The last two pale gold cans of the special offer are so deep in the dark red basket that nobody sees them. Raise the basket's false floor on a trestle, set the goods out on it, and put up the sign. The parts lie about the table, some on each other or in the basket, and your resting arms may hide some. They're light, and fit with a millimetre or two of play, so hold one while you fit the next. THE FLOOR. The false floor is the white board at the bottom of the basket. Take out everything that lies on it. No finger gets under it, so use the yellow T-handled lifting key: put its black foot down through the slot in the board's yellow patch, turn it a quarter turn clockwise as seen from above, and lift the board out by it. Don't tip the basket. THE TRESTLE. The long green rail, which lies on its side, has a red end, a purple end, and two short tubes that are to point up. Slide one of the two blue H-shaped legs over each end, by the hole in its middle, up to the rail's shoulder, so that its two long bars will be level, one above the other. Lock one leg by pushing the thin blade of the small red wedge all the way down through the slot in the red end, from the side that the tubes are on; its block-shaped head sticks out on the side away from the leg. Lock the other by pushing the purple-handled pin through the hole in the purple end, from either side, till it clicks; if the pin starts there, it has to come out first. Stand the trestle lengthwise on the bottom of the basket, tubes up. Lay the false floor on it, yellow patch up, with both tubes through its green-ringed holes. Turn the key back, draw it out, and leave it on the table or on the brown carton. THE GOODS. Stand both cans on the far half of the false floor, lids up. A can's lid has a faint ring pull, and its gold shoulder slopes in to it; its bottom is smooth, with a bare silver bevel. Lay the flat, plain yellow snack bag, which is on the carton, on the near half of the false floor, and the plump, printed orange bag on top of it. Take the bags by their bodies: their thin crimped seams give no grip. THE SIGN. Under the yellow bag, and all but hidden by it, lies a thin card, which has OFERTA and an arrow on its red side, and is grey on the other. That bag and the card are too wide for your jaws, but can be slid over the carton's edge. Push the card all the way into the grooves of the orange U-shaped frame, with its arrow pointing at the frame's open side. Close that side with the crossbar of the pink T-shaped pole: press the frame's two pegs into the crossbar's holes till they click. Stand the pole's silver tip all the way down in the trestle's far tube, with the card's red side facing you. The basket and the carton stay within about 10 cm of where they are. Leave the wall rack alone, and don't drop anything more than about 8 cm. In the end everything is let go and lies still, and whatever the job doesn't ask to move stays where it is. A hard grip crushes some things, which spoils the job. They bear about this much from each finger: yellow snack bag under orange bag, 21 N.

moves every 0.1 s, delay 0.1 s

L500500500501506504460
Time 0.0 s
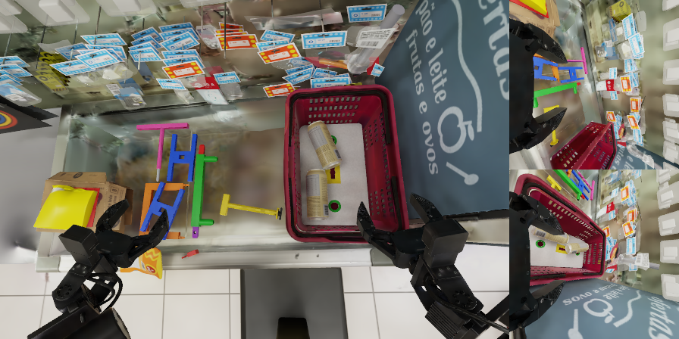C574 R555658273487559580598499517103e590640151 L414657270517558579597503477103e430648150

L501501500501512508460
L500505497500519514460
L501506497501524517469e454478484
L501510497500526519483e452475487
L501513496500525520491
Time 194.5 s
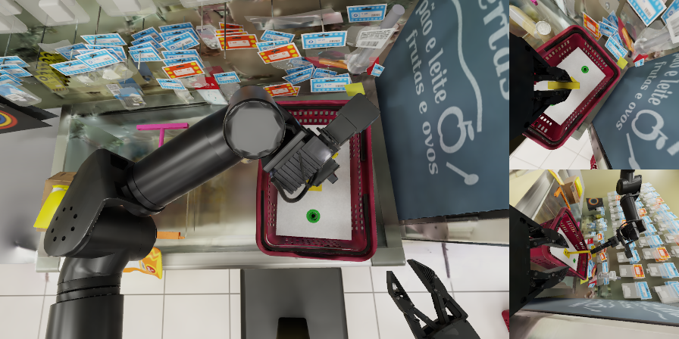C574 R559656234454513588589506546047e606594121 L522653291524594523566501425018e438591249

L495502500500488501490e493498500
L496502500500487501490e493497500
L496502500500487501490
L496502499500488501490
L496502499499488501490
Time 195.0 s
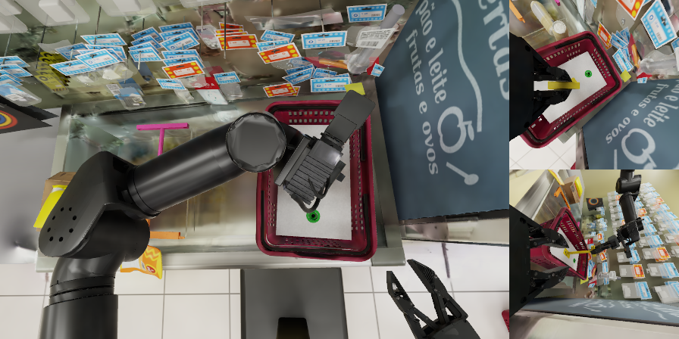C574 R559656234454513588589506546047e606594121 L522653291518594528582502443018e436591249

L496502499499488500490e496494501
L497502500500488500490e495490501
L497502499500488501490
L498502498500488501490
L498502498499488501490
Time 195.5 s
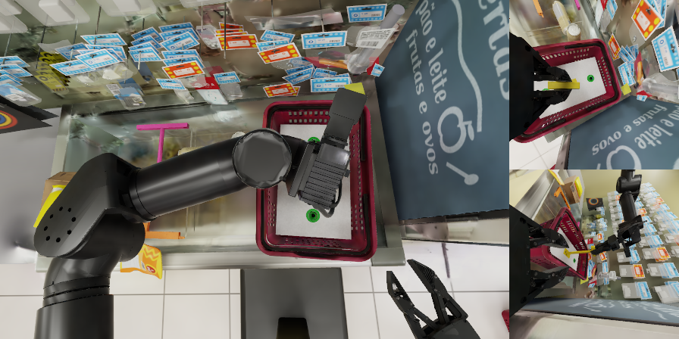C574 R559656234454513588589506546047e606594121 L521653292511594532593502464018e435590249

L498502498499488500490e501488502
L498502498499487500490e501484503
L498502498500488501490
L499502497500489501490
L499502497499488501490
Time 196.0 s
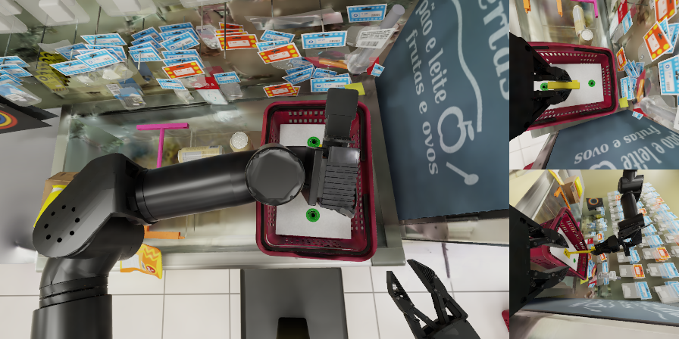C574 R559656234454513588589506546047e606594121 L521654292503594533599502488018e436588250

L499502498499493500490e504490502
L500502498e501488502
L499502498
L499502498
L499502498
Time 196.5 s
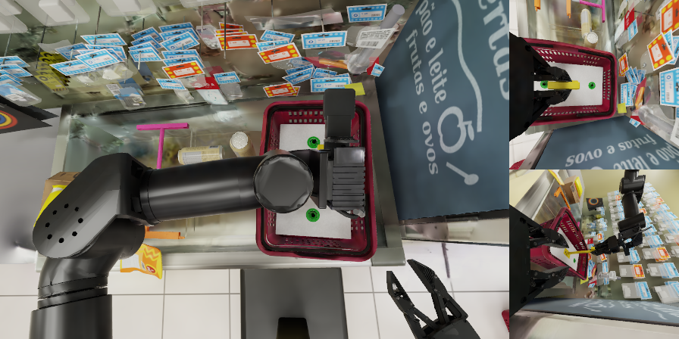C574 R559656234454513588589506546047e606594121 L521654292500594533600502496018e437586250

L499502498
L499502498
L499502498
L499502498
L499502498
L499502498
L499502498
L499502498
L499501497499502501490
L499501497
L499496499
L499491500e500474502
L500482500e500467501
L500472503
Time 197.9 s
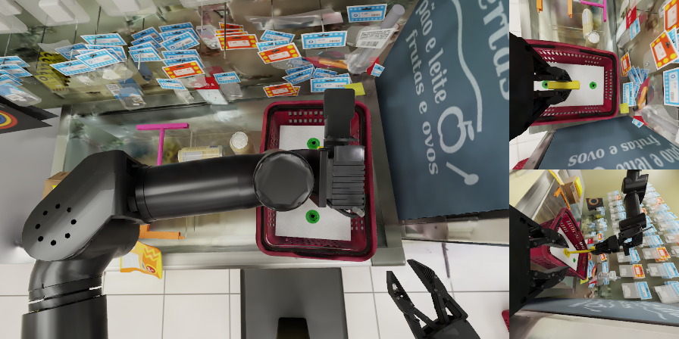C574 R559656234454513588589506546047e606594121 L520653290500595531600502495018e437582250

L502478504
L503488502
L502494501
L502494501
L502494502
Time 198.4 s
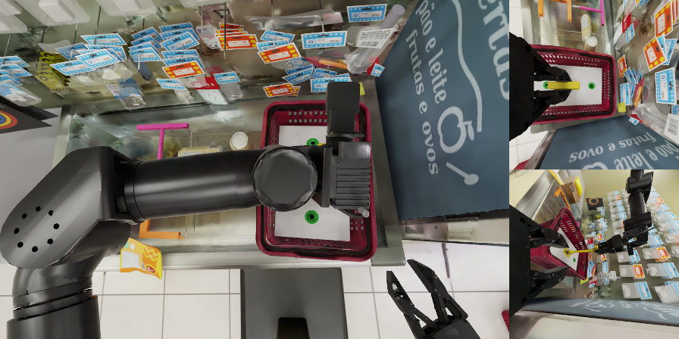C574 R559656234454513588589506546047e606594121 L520648291499595532600503495018e438577250

L502494502
L502495501
L501497501
hold
hold
